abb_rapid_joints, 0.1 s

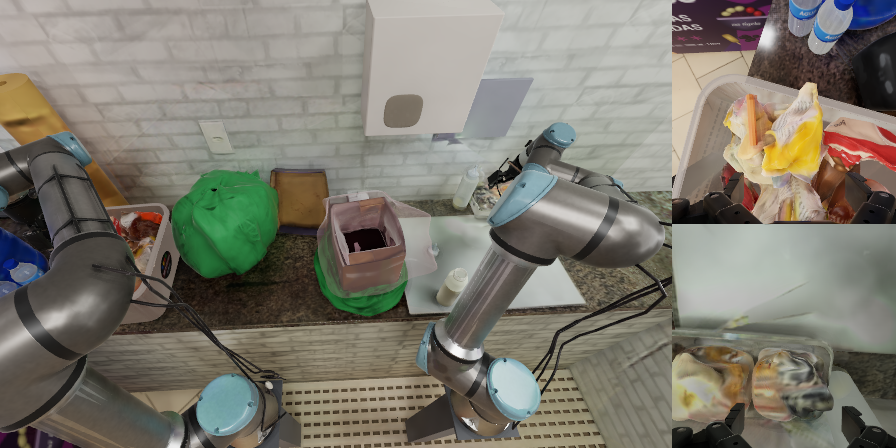R joints 54 -68 93 -130 -79 -37, 661 -561 172, 32 1 -95, -5 100 0, 87. L joints 128 -74 75 -91 -90 109, 394 790 310, 0 0 -100, 95 33 0, 88. Camera -116 73 967, 62 -2 -78, -4 -100 -1
T_ROB_R: MoveAbsJ [54.0,-67.5,92.6,-130.3,-78.6,-37.2], vmax, fine, tool0;
T_ROB_R: g_MoveTo 86.8;
T_ROB_L: MoveAbsJ [128.1,-74.1,75.0,-90.5,-89.8,109.0], vmax, fine, tool0;
T_ROB_L: g_MoveTo 87.5;

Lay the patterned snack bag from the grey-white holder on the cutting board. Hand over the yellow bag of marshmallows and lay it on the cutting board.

T_ROB_R: g_MoveTo 87.3;
T_ROB_L: MoveAbsJ [128.5,-73.6,74.4,-90.6,-89.8,109.4], vmax, fine, tool0;
T_ROB_L: g_MoveTo 87.1;
